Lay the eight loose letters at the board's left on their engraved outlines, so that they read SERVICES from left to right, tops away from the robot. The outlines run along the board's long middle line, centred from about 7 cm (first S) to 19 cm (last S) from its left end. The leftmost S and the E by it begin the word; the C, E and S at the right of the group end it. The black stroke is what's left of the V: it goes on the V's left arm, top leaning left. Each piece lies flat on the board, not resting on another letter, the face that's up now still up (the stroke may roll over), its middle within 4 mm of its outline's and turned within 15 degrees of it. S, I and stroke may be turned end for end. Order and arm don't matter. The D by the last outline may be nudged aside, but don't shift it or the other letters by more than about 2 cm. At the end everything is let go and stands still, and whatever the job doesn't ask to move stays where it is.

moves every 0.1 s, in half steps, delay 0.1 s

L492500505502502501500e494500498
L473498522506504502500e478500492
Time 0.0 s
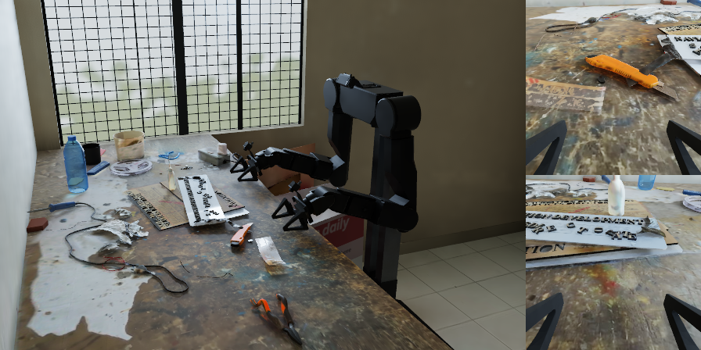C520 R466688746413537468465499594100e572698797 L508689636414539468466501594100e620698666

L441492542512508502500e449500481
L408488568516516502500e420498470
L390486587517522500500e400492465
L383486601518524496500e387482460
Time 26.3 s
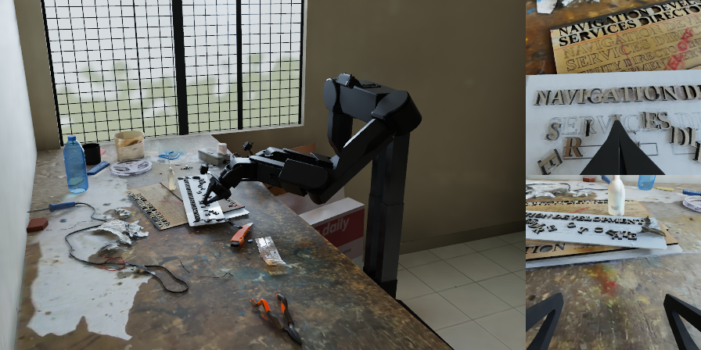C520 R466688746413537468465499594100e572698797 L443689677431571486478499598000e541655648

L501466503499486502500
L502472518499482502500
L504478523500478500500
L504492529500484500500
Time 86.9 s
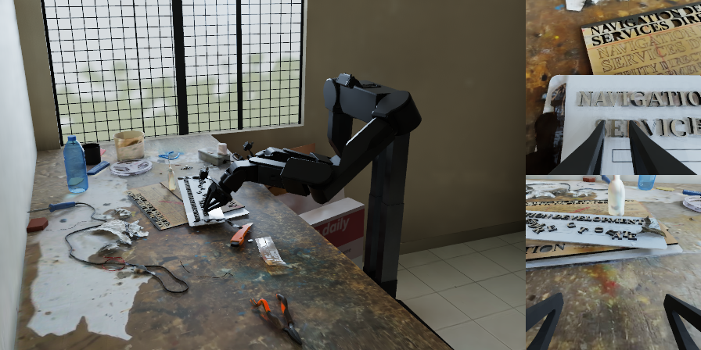C520 R466688746413537468465499594100e572698797 L445689664434574484474498597024e543648637

L513438516500504506500
L523450517498504506500
L536476518
L535486522
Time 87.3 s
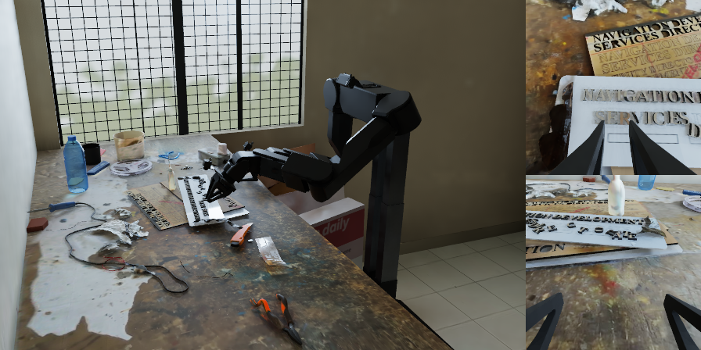C520 R466688746413537468465499594100e572698797 L449681667434573484473496596024e543646635

L529490519
L527498514
L524504509
L521502506
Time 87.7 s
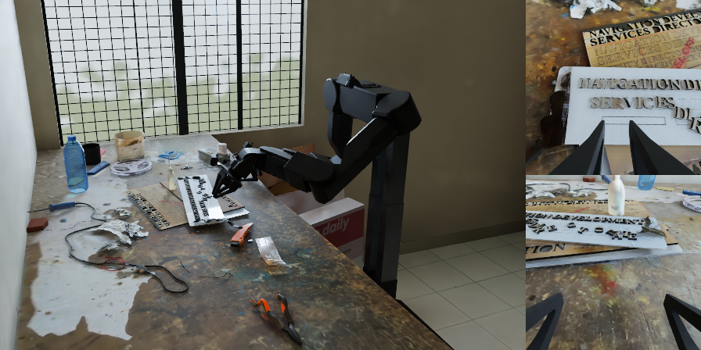C520 R466688746413537468465499594100e572698797 L453679670433572485474496596024e544646634

L519500505
L518500504
L518500504
L518500504
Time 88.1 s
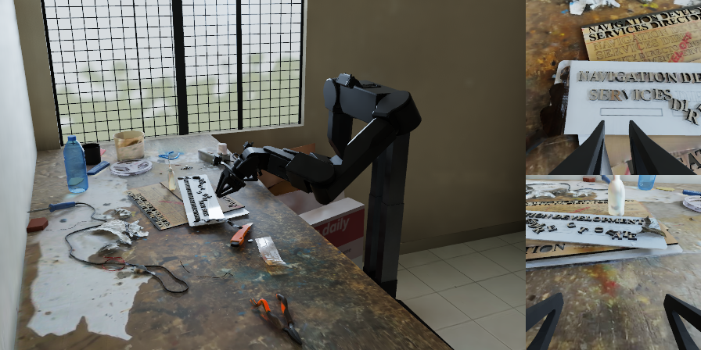C520 R466688746413537468465499594100e572698797 L456679672433572485474496596024e544647634

L514500503
L509500499
L508502496
L506502496
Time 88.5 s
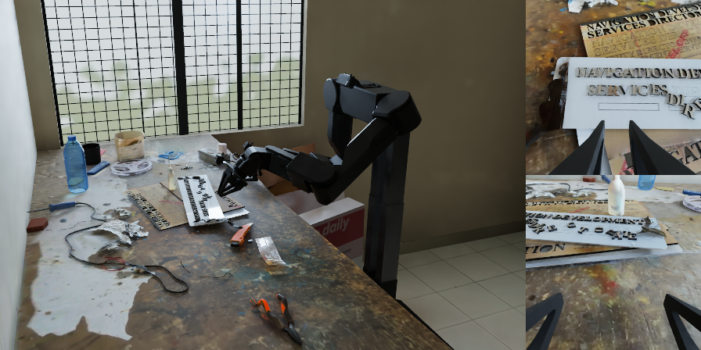C520 R466688746413537468465499594100e572698797 L458679673433572485474496597024e545647634

L506502496
L506502496
L504502495
hold
